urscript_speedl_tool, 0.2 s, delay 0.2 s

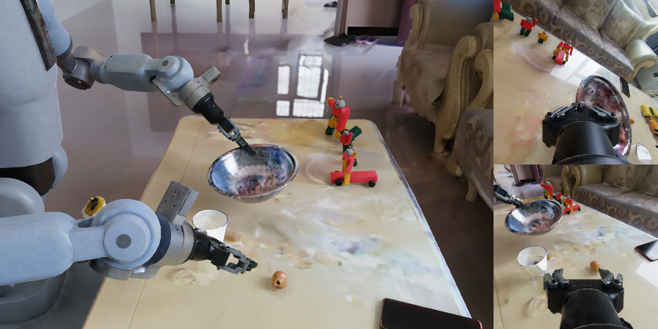R -15 567 673, 51 63 58, 75 0 -66, 82. L 13 549 1063, 69 60 -39, 0 -54 -84, 5. Camera 656, 0 48 88, 100 0 0

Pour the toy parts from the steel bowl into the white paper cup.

speedl(in_tool([-0.013, 0.049, 0.010, 0.01, -0.04, -0.02]), a=5) # right
rq_move(69) # right
speedl(in_tool([-0.039, -0.057, 0.049, -0.02, -0.15, -0.18]), a=5) # left
rq_move(255) # left
